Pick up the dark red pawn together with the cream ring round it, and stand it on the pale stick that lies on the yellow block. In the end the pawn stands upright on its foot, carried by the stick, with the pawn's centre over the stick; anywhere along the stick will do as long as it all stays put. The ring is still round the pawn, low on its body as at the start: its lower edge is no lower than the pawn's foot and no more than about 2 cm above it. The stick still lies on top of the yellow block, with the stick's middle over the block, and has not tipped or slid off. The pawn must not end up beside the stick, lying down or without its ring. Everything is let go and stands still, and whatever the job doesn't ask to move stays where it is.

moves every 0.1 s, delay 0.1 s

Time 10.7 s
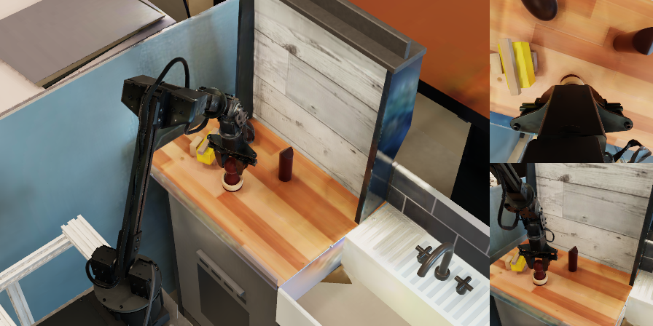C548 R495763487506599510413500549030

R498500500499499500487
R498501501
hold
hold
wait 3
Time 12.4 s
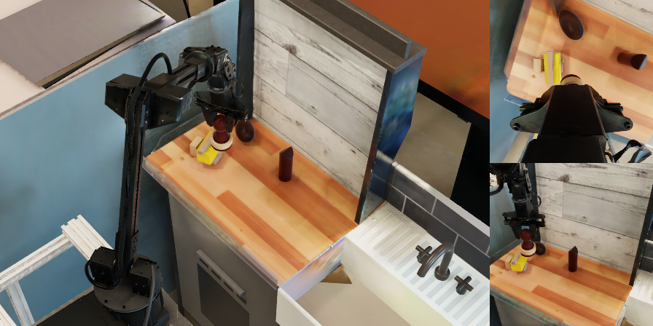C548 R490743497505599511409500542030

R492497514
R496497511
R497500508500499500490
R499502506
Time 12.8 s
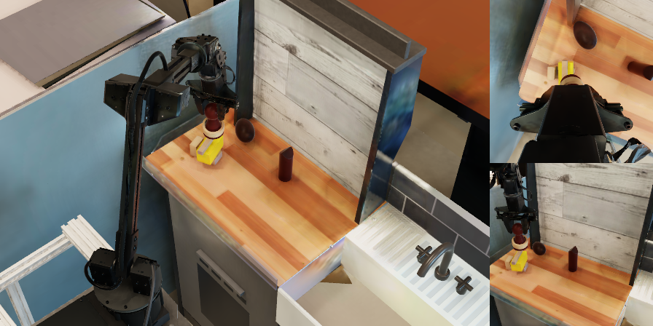C548 R486743503505599511408500540030

R499504504
R499503505
R500503505
R500502505
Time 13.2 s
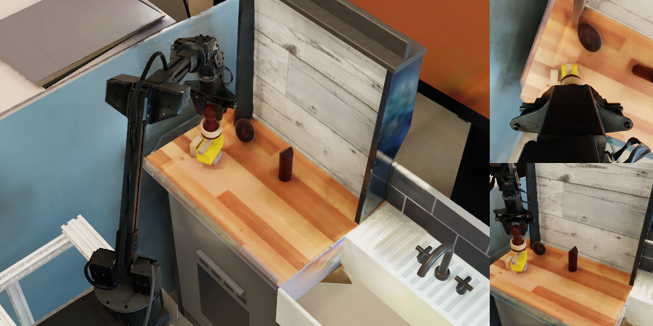C548 R485745505504599510408500539030

R501502503
R501499502
R502497501
R502497501
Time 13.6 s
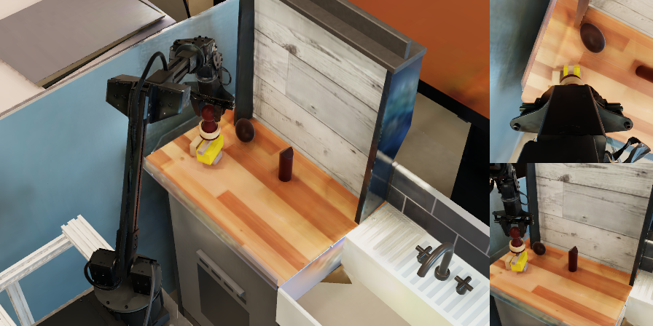C548 R484746506504599510408500539030

R503497501
R502497501
R502498501
R502498500
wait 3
R499502499
R499505498
R499508495
R499507497
R499507497
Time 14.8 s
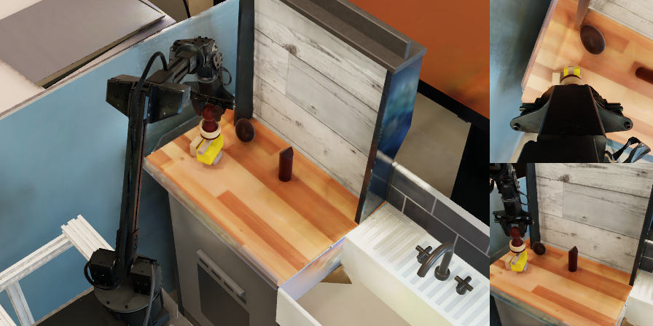C548 R484747506504599511408500539030

R499508498
R500506498
R500504499
R499504499
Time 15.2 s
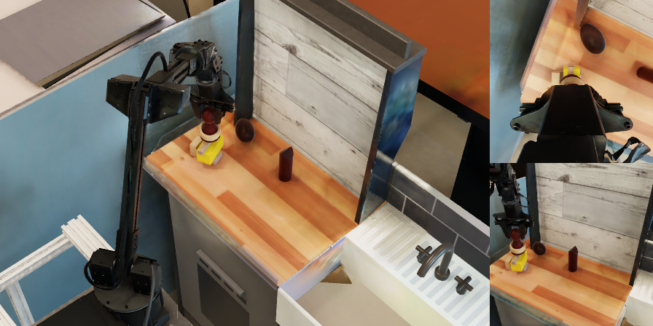C548 R484748506505599511408500539030

R499503499
R500502499
R500503499
R499503499
R500502499
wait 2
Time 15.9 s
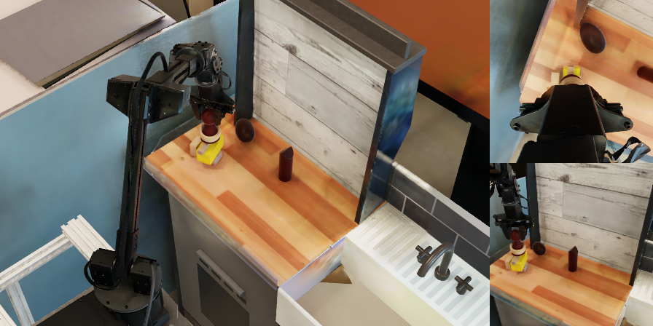C548 R484748505504599511408500540030

hold
hold
R499500500
R498500500
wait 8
R499501500
R499501500
R499502501
R500503501
R500503500501499500521
R500502500500499500521
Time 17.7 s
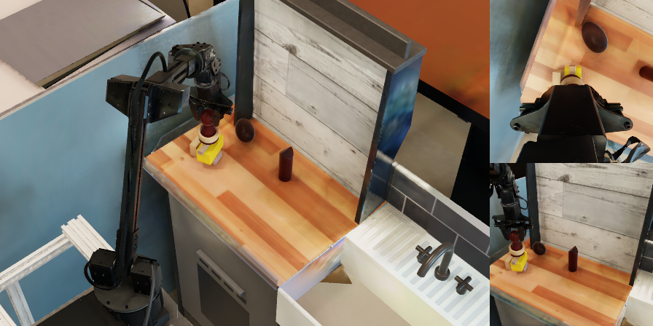C548 R484749505504599511408500540033

R500500500500500500514
hold
hold
hold
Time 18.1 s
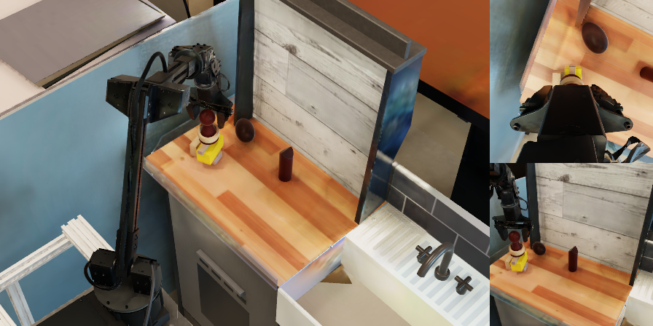C548 R484750505505599512408500540049

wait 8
R500495500500500500507
R500491500500500500507
R499478499
R498467496
R499455496
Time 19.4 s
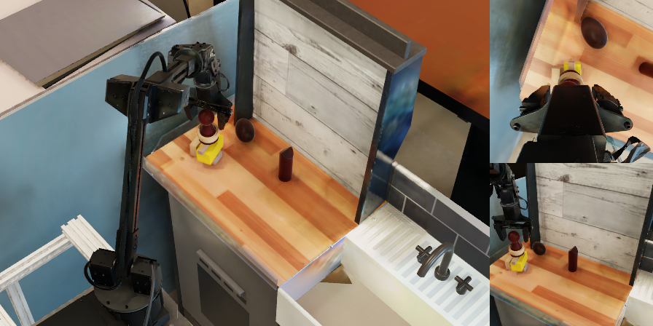C548 R483747504504600508408500540055

R498451496
R498468498
R500486500
R500496500
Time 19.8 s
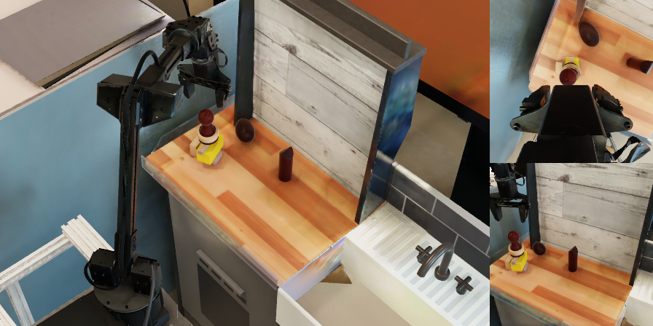C548 R483733503504599510408500540055

R499497500
R499498499
R500497499
R499497500
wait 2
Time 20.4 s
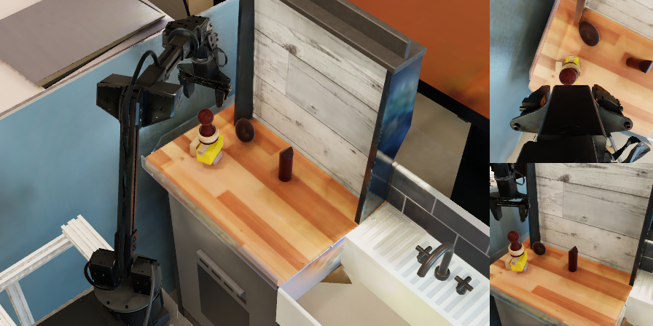C548 R483733503504599510408500540055

hold
hold
hold
hold
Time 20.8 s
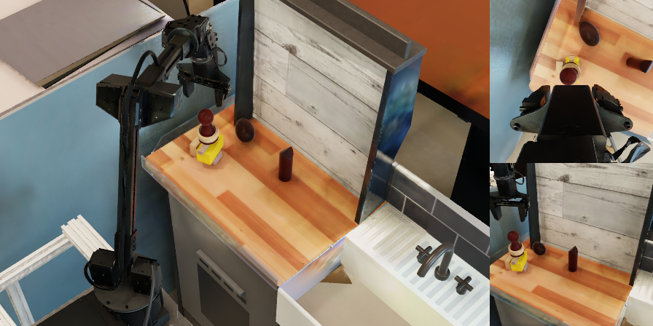C548 R483733503504599510408500540055

hold
hold
hold
hold
